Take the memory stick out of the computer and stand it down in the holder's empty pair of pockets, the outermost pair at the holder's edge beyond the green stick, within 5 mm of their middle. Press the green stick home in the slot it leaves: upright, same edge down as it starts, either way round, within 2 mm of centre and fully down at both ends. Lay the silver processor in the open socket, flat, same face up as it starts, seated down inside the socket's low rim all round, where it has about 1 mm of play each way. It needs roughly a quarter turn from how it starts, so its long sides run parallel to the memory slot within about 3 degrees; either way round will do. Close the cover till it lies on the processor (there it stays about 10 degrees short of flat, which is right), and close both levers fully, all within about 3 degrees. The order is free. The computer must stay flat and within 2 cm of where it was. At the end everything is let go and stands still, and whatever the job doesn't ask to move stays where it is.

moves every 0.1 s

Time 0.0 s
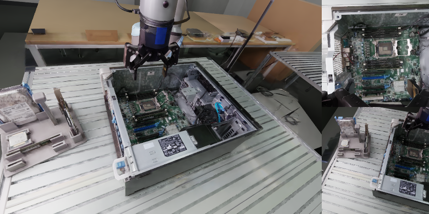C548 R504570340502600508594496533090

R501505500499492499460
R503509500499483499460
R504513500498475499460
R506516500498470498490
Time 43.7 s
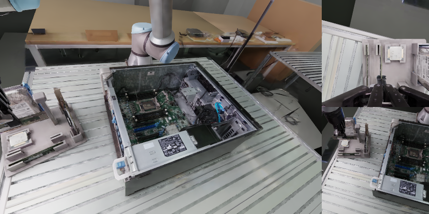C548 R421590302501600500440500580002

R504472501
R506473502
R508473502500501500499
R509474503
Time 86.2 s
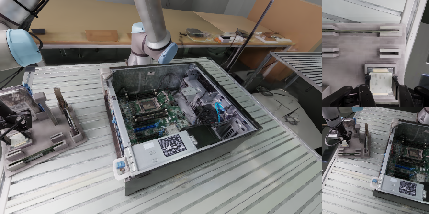C548 R405622307500600501421500439040

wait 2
R499498499
R499496499
R499491499
R499486499
R499481499
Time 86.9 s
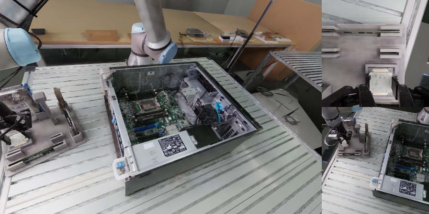C548 R406621307501600501421501439040

R498476499
R498473499
R498475499
R498480499
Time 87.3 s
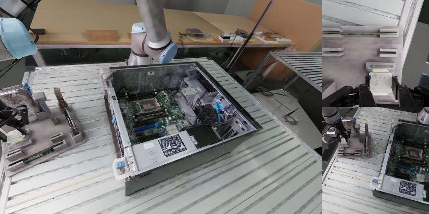C548 R406616307501600501421501439040

R498486499
R498491499
R499494499
R499495499
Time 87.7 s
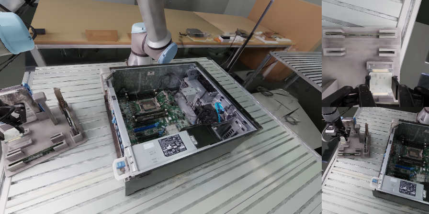C548 R405614307500600501421501439040

R499497500
hold
hold
hold
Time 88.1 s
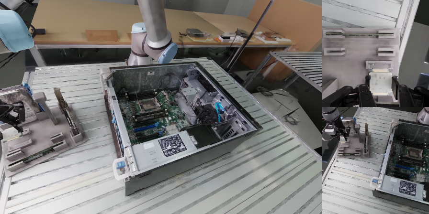C548 R405613307500600501421500439040

hold
R500502500
R501502500
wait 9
R499494500
R499488500
R499482500
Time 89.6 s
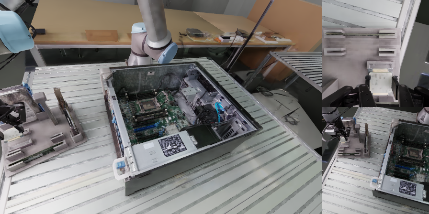C548 R406613307500600501421501439040

R499476500
R499473500
R499472500
R498472499
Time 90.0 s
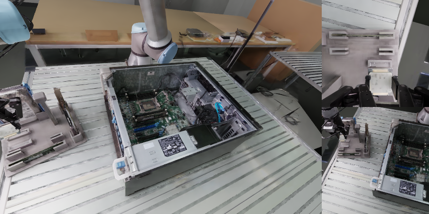C548 R406608307500600501421501439040

R498472499
R498472499
R499472500
R499472500
